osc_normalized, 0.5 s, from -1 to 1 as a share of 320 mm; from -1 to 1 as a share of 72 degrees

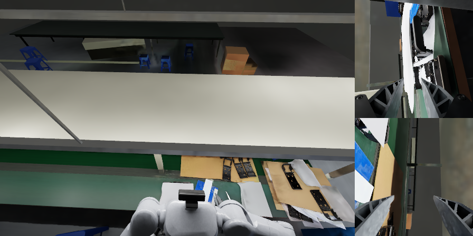R 172 -226 174, 91 41 -7, 6 3 100, 59. L 70 165 72, 89 -40 -21, -19 9 -98, 26. Camera -58 56 1340, 65 2 -76, 4 -100 0

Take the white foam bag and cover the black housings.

[0.000, 0.000, 0.000, 0.000, 0.000, 0.000, -0.44, -0.028, 0.112, 0.110, 0.000, 0.003, 0.001, 0.38]
